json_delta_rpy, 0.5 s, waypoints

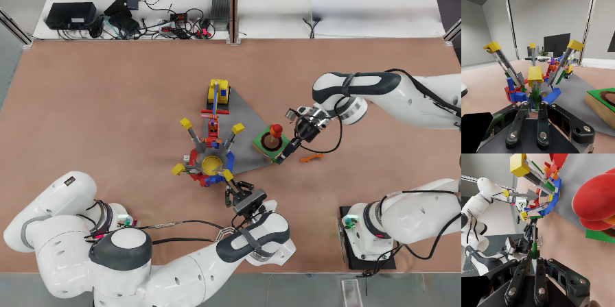R 203 -163 206, -61 62 -49, 37 -32 -87, 11. L 140 29 119, 79 56 -26, 58 -82 -3, 14. Camera -83 20 1058, 34 0 -94, 0 -100 0

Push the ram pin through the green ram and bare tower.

{"right": {"position": {"x": 0.0, "y": 0.1, "z": 0.0}, "rotation": {"roll": 0.0, "pitch": 0.1, "yaw": 0.0}, "grip": 0.00}, "left": {"position": {"x": 1.7, "y": -0.9, "z": 2.3}, "rotation": {"roll": -0.5, "pitch": -0.2, "yaw": 0.2}, "grip": 0.00}}
